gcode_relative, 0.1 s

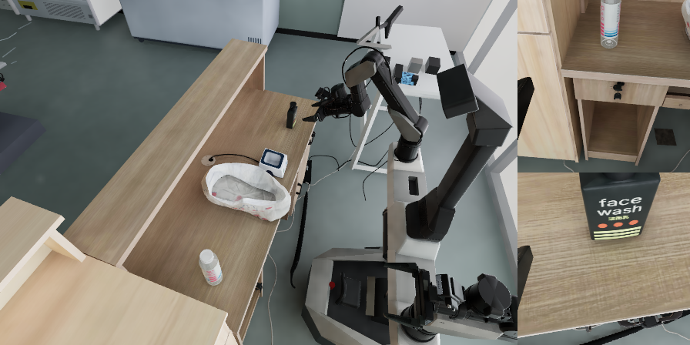R 401 -463 113, 85 -21 -49, -24 -97 -1, 105. L 125 329 301, 99 1 -11, 1 -100 3, 105. Camera 355 597 982, 16 -60 -78, -97 -25 -1

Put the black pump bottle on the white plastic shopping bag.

T1 G91 G1 X1.8 Y-0.9 Z-0.2
